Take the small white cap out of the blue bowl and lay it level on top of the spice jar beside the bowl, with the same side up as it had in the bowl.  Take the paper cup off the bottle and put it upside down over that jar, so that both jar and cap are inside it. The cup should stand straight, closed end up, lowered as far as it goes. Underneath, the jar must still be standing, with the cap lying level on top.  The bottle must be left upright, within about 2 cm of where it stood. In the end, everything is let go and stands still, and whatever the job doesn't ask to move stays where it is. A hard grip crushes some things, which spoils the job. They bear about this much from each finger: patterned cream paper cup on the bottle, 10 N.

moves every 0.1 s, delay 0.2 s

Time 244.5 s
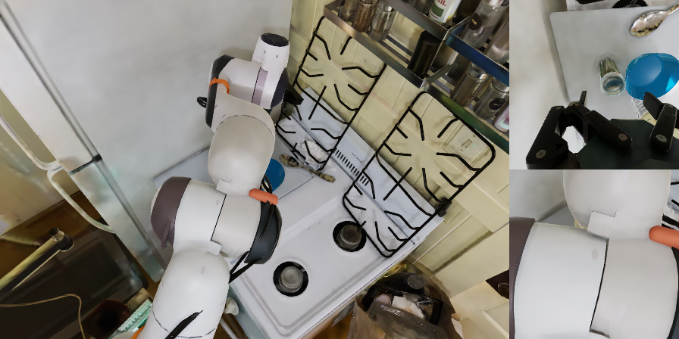C559 R502734424487599491549498413087e487646314

R489432467492515489500
R488452458492514489500
R488469452492513490500
R489484449493512491500
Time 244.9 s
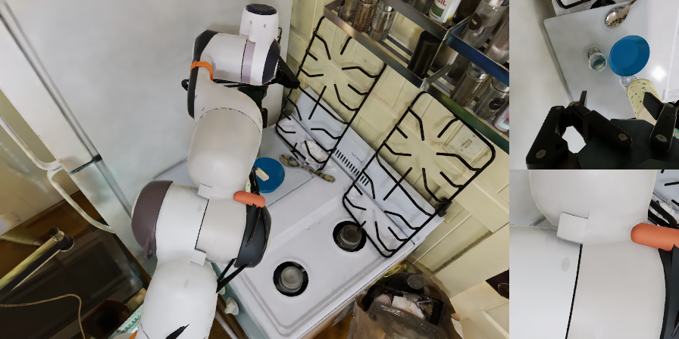C559 R499714418495599486535489407087e482638309

R494493459494508493500
R495498462495507494500
R497501467496506494500
R497502470497506495500
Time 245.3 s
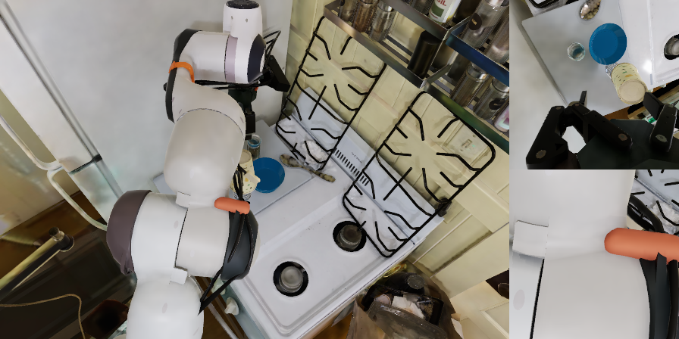C559 R495710406500598481525481405087e477631302

R497502475498505495500
R497501480499504496500
R498499485499503496500
R500500489500502497500
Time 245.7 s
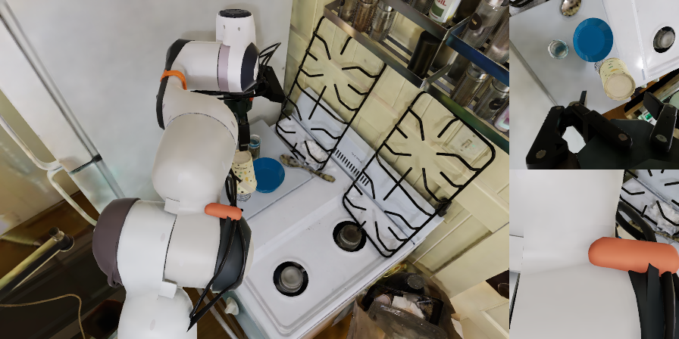C559 R494712400502597477519477405087e476628298

R501502493500502497500
R502504494500502497500
R502505495500502497500
R502504496500502497500
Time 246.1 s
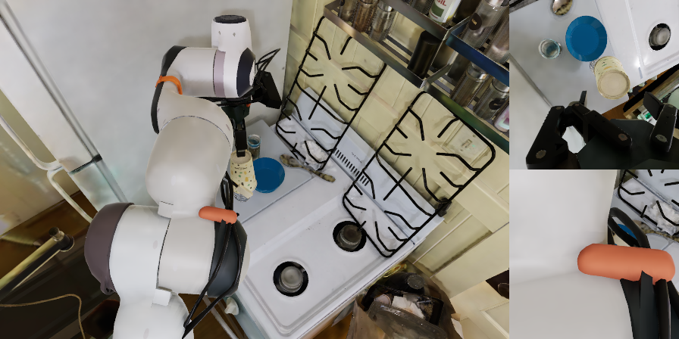C559 R493713396503597476516475404087e474627295

R502501498
R502497499
R502495500
R502495501
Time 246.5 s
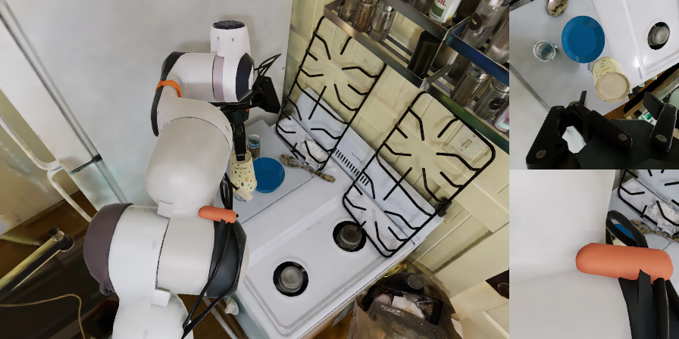C559 R493716395504597475514474404087e474626295

R502495501
R501495501
R501495501
R502495501
R501496501
R501497500
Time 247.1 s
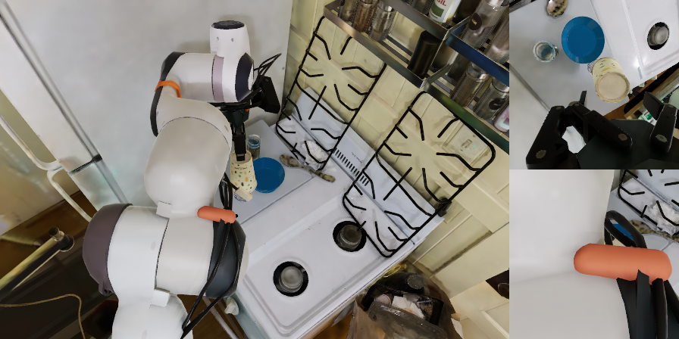C559 R493715395505597475514475404087e474626295

hold
hold
hold
hold
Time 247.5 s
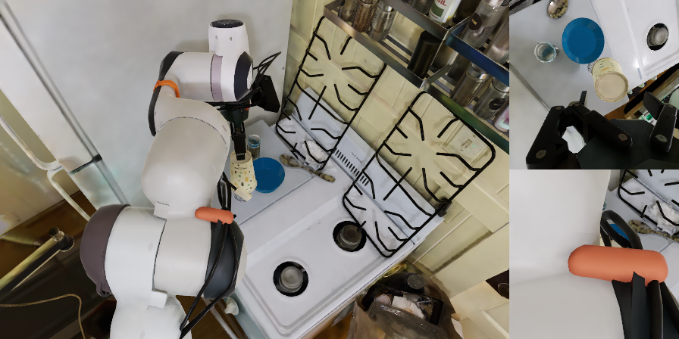C559 R493714395505597475513475404087e473626295

hold
R501506499
R502513498499499501500
R502519496
R503520496
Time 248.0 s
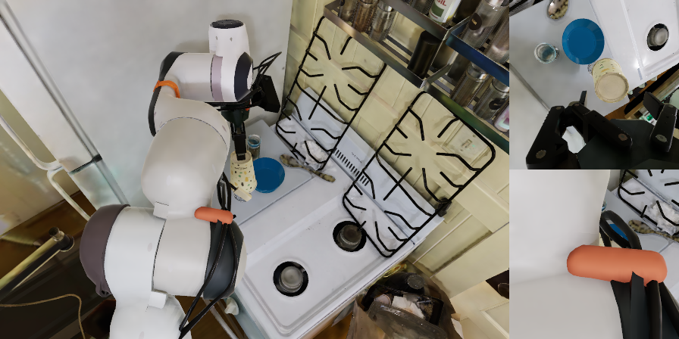C559 R494715395506597476513475404087e473626294

R502517498
R502514499
R501512500
R501512500
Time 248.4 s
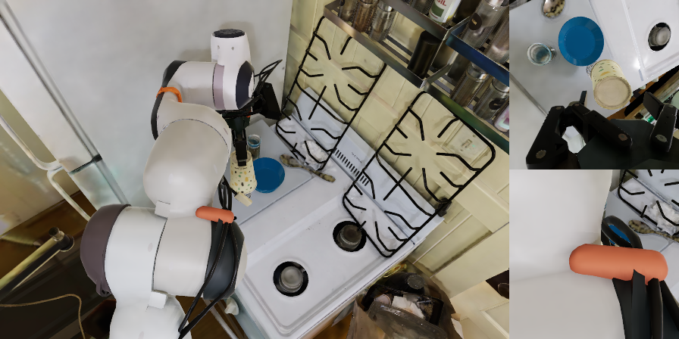C559 R494720393505597475513474404087e473626294

R501510500
R502510500
R502510500
R502510500
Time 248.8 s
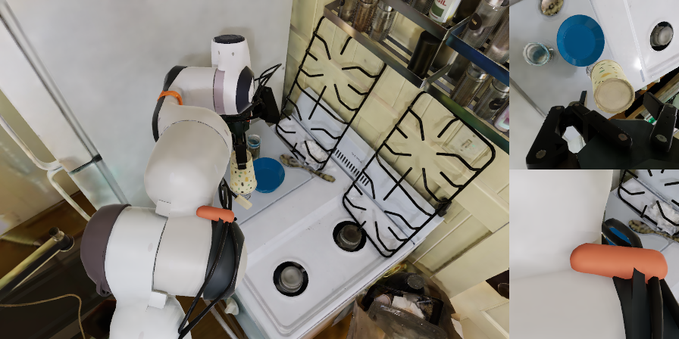C559 R494723393505597475513474404087e473626294

R502508500
R502505501
R502503502
R502502502
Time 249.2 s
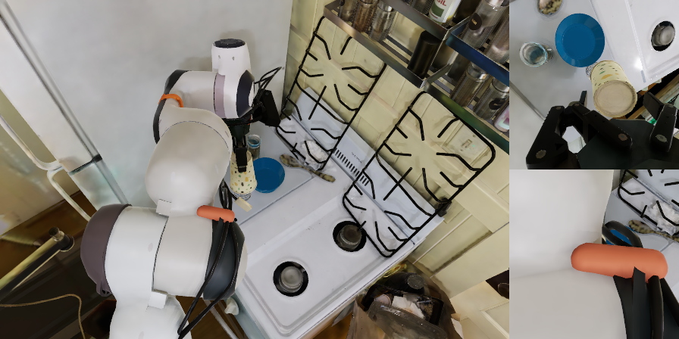C559 R494725392505597475513474404087e474626294

R502502502
R502502502
R502502502
R502502502
R502502502
R502502502
R501502502
R500502502
R499501503
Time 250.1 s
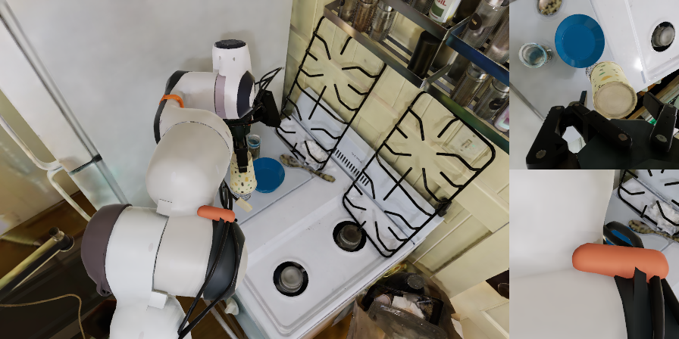C559 R495725392505597475514474404087e474626294

R499500503
R499499503
R499499503
R499498503
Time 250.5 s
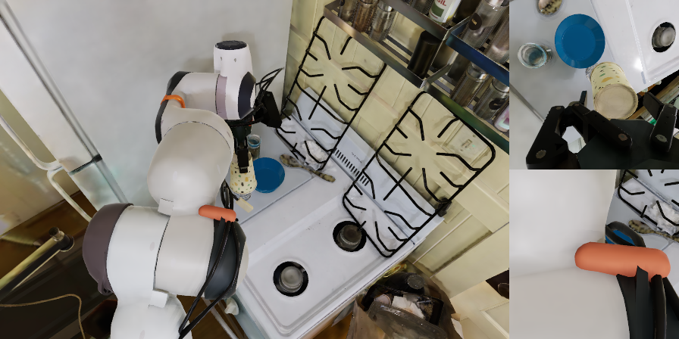C559 R495726392505597475514474404087e474626295

R499499502500500501477
R499499502500501501477
R499499502500501501479
R499499502500501501489
R498499502
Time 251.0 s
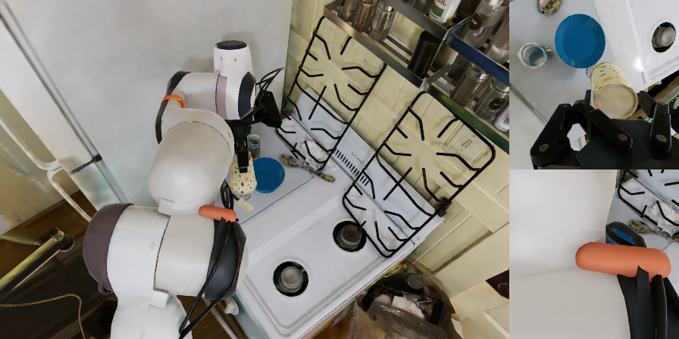C559 R495726392505597475514474404070e474626295

R498499502
R498499502
R498499502
R498499501
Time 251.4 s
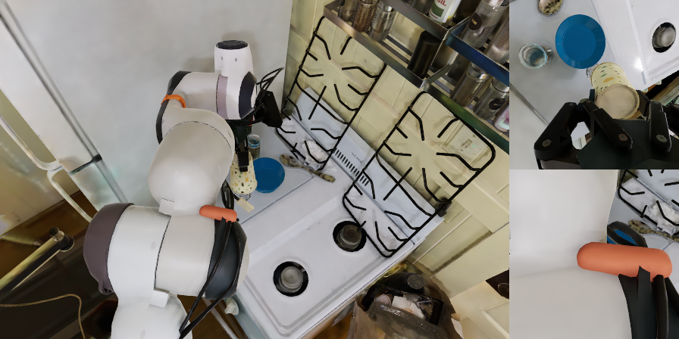C559 R495726392505597475514474404064e474626295

R498499500
R498499499
R498499499
R498499499
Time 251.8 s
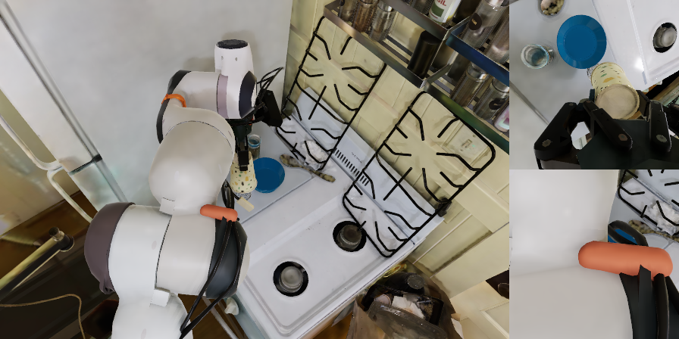C559 R495725393505597475514475404064e474626295

R498499499
R498499499
R498499499
R498491499500500501500
R498482499501500501500
R498464497508500502500
R498449494514500503500
R499434488519500503500
R500427483523500503500
R500428487518500502500
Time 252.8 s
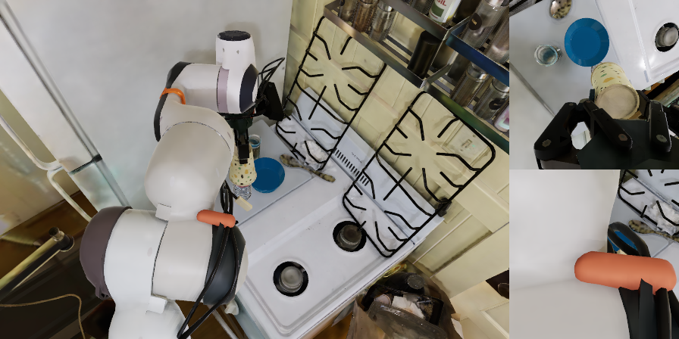C559 R495714396502599484514484402064e472624289

R501433493511499501500
R503457511506499500500
R505479527
R507496540
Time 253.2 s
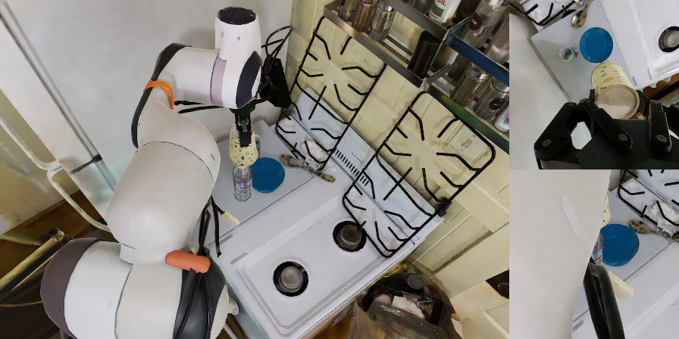C559 R496692395502600500514500401064e469619280

R509505549
R511507553
R512506555
R512512552
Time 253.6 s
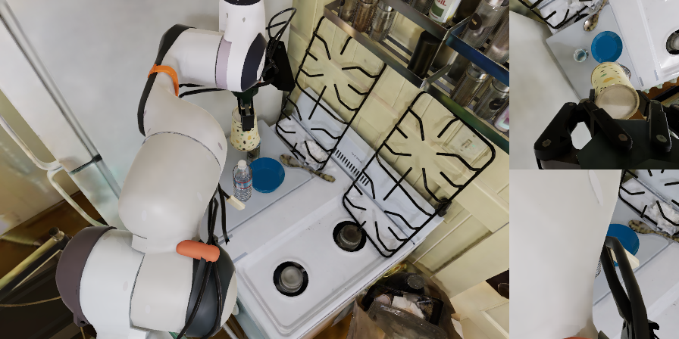C559 R498691406500600502515502401064e472622287

R511519550
R509522543
R507530533498501498500
R505536523498501498500
